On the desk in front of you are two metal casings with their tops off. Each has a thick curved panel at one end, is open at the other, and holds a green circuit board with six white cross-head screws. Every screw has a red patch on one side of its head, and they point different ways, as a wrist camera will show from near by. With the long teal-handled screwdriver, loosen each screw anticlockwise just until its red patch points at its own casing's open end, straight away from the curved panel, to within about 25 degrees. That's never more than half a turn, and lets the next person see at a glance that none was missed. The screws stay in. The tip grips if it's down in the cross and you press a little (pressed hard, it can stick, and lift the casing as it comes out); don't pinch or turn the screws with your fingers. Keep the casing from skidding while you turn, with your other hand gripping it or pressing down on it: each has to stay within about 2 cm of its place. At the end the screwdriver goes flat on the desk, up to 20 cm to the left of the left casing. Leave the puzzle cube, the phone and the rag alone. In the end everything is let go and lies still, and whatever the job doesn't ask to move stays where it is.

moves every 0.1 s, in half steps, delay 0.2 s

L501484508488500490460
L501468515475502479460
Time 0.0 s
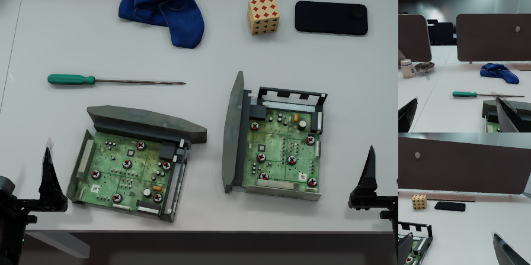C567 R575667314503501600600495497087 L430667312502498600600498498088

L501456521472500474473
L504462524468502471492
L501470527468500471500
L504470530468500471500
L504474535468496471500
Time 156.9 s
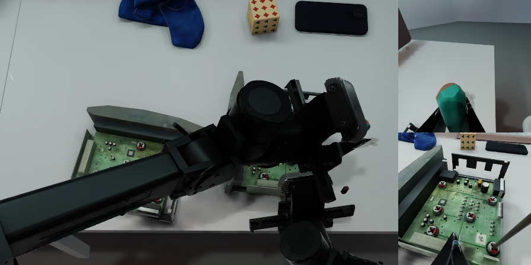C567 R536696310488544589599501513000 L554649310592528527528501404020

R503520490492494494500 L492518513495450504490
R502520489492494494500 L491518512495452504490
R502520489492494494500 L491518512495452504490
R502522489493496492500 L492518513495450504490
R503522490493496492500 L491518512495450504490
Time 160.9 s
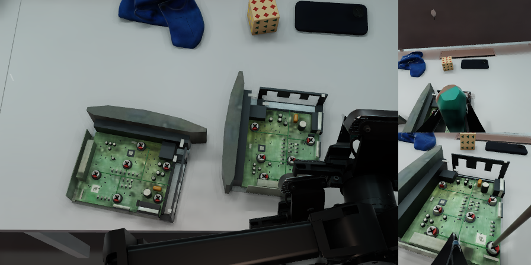C567 R536696310488544589599501513000 L553646314504531595600502495020

R502522489491494493500 L502494499500512500490
R503520490493496492500 L504488499500524500490
R502520489493496492500 L512472504498538494490
R503520490494496494500 L519468510498544494490
R503520490492494494500 L520480520499548496490
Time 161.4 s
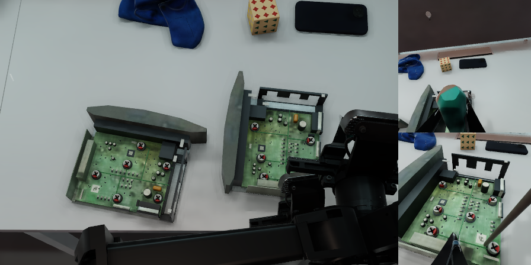C567 R536696310488544589599500513000 L551644313515531594599503484020

R502520489492494494500 L522492526499550498490
R502520489492494494500 L524498536501550497490
R502522489494496494500 L525496540501552497490
R503520490494496494500 L525494540501552496490
R503520490494496494500 L522494539501552496490
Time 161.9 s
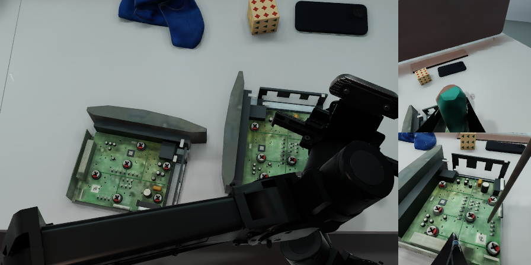C567 R536696310488544589599501513000 L552642320543532585589502454020

R503520490492494494500 L520494520501536496490
R503520490492494494500 L521496516501536497490
R502522489491494493500 L522494513499538498490
R502520489493496492500 L518494515499536496490
R503520490493496492500 L514498514499536496490
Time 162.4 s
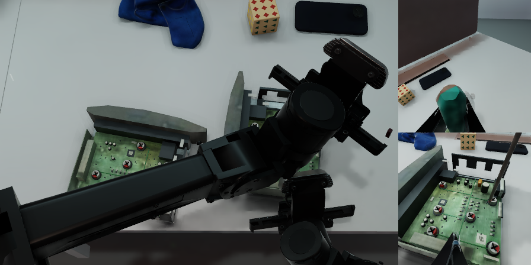C567 R536696310487544589599501513000 L553643328565533568572501431020

R503520490494496494500 L519506506499540498490
R503520490492494494500 L520506501499536498490
R503520490492494494500 L518512496499538498490
R502520489492494494500 L516516490499544498490
R502520489494496494500 L516514490499536498490
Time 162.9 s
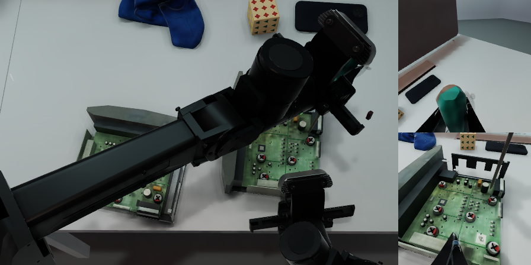C567 R536696310488544589599501513000 L553642333579532552555500417020

R503520490494496494500 L514510486499538498490
R503520490494496494500 L515510482499546498490
R503520490494494494500 L510508486497536499490
R503520490494496494500 L509508488497520499490
R503520490492496494500 L510502486499512498490
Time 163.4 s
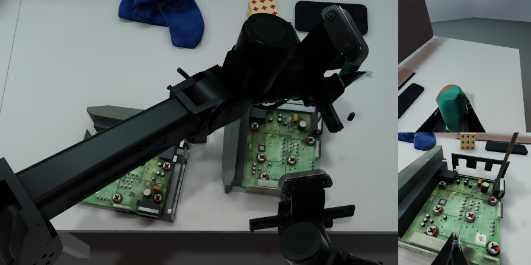C567 R536696310488544589599501513000 L553645333590532530532499405020

R503520490492496494500 L510500488499510496490
R503520490491494493500 L509500490499508496490
R503522490491494493500 L509500490499508496490
R503522490494496494500 L506500494499506496490
R503520490494496494500 L505498496
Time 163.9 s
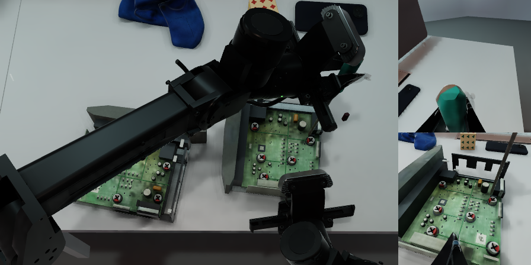C567 R536696310487544589599501514000 L554645332591532525527499404020

R503520490492496494500
R502520489491494493500
R502522489491494493500
R502522489494496494500
R503520490494496494500
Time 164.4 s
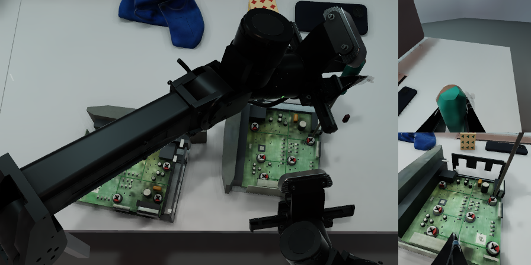C567 R536696310488544589599500513000 L554645332592531523525498403020

R503520490492494494500
R503520490492494494500
R502520489492494494500
R502520489494496494500
R503522490494496494500
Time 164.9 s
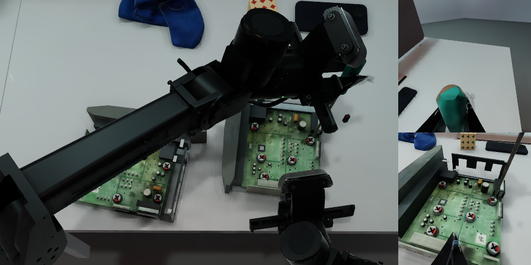C567 R536696310487544589599501514000 L554645332592531523525498403020

R503520490494496494500 L500506500
R503520490492494494500 L499510498
R503520490491494493500 L499520498
R502522489491494493500 L499524498
R502522489493496492500 L499524498
